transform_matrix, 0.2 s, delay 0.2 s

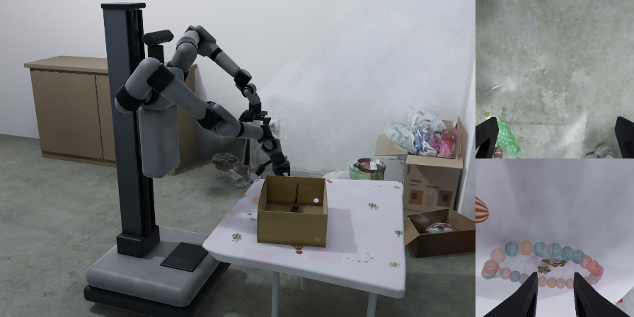R 453 234 26, 41 11 -91, -26 97 0, 28. L 247 410 172, 0 0 -100, -100 -2 0, 89. Camera 917 -1654 830, -32 88 -34, 94 34 0
right matrix: -0.875 -0.258 0.409 0.453 -0.233 0.966 0.111 0.234 -0.424 0.002 -0.906 0.026; gripper: 0.028
left matrix: 0.024 -1.000 0.003 0.247 -1.000 -0.024 0.002 0.410 -0.002 -0.003 -1.000 0.172; gripper: 0.089

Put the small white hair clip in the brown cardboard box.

right matrix: -0.874 -0.265 0.407 0.424 -0.238 0.964 0.117 0.199 -0.423 0.005 -0.906 0.045
left matrix: 0.025 -1.000 0.003 0.246 -1.000 -0.025 0.001 0.410 -0.001 -0.003 -1.000 0.172
